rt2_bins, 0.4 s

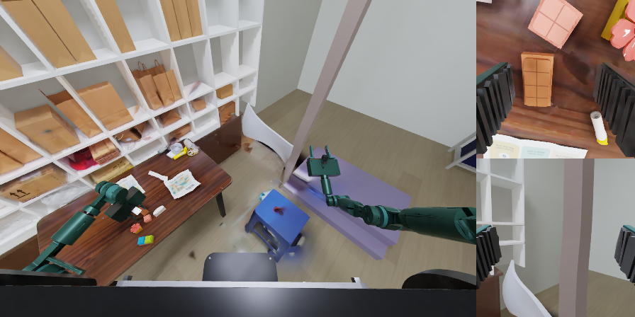R 677 -452 244, 94 0 33, 0 -100 1, 80. L 366 549 67, 5 7 -100, -89 46 -1, 53. Base. Camera 61 1 891, 64 1 -77, 1 -100 -1

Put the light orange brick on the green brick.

0 128 128 128 128 128 128 0 147 131 129 131 127 113 88 128 128 128
